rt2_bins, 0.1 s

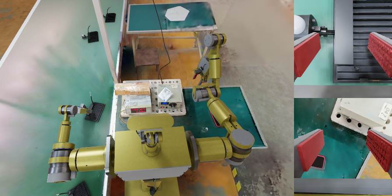R 527 -377 354, -7 18 -98, 94 34 0, 58. L 535 503 33, 44 -16 -88, -30 -95 2, 64. Camera -192 18 1323, 53 -2 -85, -7 -100 -2

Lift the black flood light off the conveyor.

0 128 128 128 128 128 128 76 127 128 126 128 128 128 53
